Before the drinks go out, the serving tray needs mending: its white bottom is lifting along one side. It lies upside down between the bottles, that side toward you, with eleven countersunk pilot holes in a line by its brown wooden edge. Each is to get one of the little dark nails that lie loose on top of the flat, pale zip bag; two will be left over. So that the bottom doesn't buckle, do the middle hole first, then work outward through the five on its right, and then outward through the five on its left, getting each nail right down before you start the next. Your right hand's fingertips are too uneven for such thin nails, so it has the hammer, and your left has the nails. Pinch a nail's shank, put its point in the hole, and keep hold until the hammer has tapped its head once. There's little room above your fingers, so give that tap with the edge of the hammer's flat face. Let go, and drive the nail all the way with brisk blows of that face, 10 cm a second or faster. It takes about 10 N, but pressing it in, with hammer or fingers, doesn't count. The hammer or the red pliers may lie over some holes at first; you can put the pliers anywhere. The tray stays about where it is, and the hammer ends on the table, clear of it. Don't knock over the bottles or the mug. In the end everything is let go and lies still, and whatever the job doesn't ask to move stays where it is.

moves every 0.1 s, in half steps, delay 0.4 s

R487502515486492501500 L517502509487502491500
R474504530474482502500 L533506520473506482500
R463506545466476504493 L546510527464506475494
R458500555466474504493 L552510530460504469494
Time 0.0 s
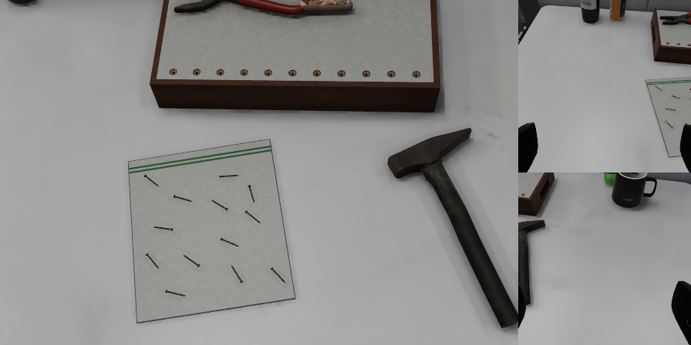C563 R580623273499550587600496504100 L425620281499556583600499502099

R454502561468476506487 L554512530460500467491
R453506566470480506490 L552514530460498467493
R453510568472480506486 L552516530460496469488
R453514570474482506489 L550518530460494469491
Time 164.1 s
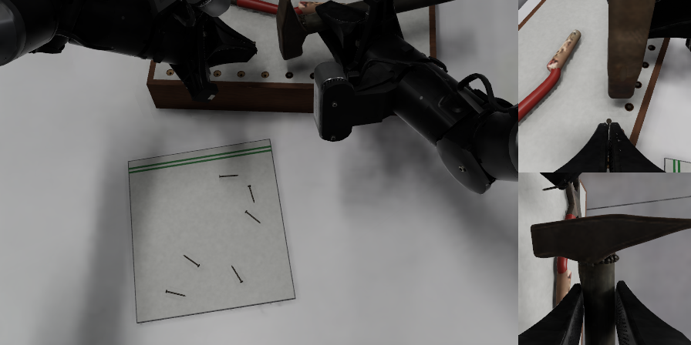C563 R509649366443521580503404527021 L487655363570568523529503404000

L514520493
L510518495
L504518498
L502518498
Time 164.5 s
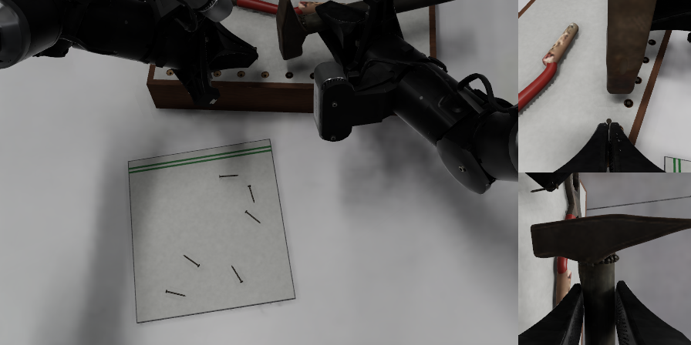C563 R509649366443521580503404527021 L488657362570568522529502404000

L502518498
L502516498
L502510498
L500506498
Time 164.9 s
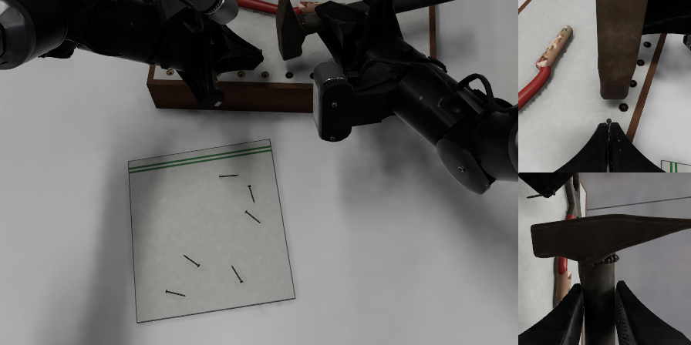C563 R508649366443521580503404527021 L489657362570568522528502404000

hold
hold
hold
hold
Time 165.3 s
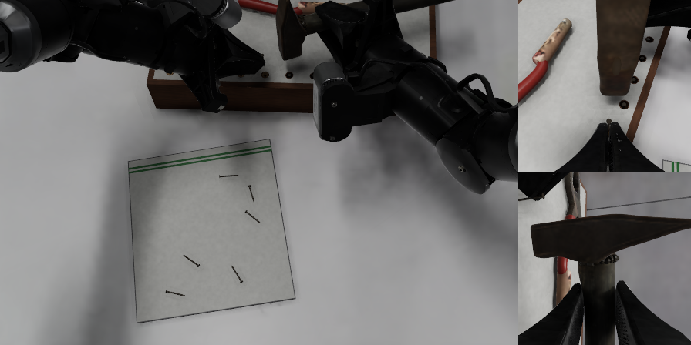C563 R508649366443521580503404527021 L489659361569569522529501404000

L500504494
L499508490
L499508492
L500504496
L500500500
L500500502
L500502502
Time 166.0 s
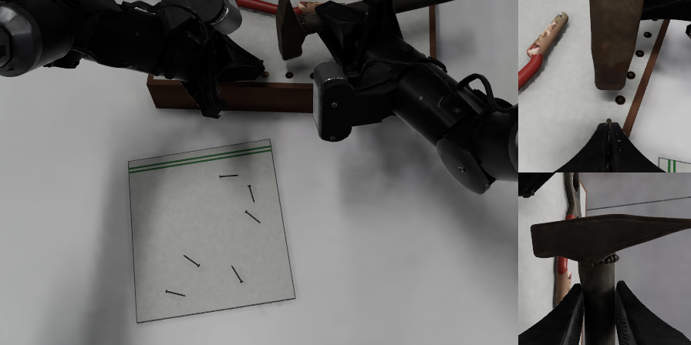C563 R508649366443521580503404527021 L489661360569569521530500404000

L500504500
R500498500 L500504500
R498494500 L500506500
R496492498 L500508500
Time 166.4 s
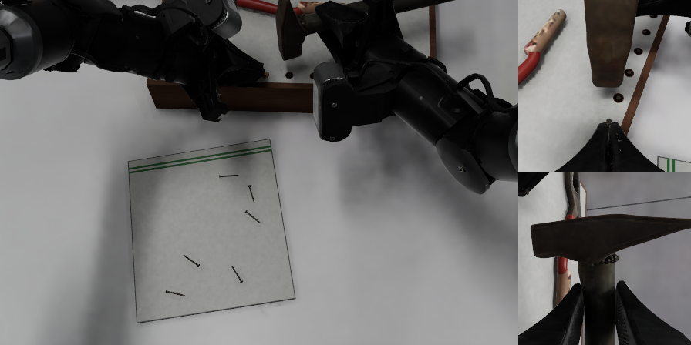C563 R508649366443521580503404527021 L489661360569569521529500404000

R494490496 L500510500
R490486497 L500510498
R488482497504502500490 L498510498
R488482497 L498510498
